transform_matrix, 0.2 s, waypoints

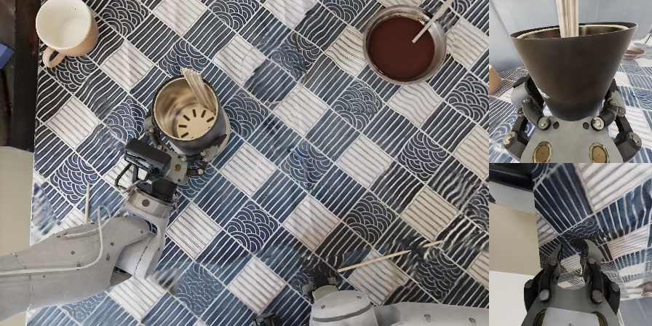R 144 -122 37, 0 0 -100, 96 27 0, 33. L 458 101 89, 90 -43 5, -43 -90 0, 114. Camera 292 -6 866, 11 2 -99, 0 -100 -2
right matrix: -0.272 0.962 0.003 0.144 0.962 0.272 -0.001 -0.122 -0.002 0.003 -1.000 0.037; gripper: 0.033
left matrix: -0.048 -0.429 0.902 0.458 0.022 -0.903 -0.428 0.101 0.999 -0.001 0.052 0.089; gripper: 0.114

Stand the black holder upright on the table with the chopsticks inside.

right matrix: -0.272 0.962 0.005 0.144 0.962 0.272 -0.001 -0.122 -0.002 0.004 -1.000 0.037; gripper: 0.032
left matrix: -0.031 -0.431 0.902 0.433 0.019 -0.902 -0.431 0.114 0.999 0.004 0.037 0.090; gripper: 0.121
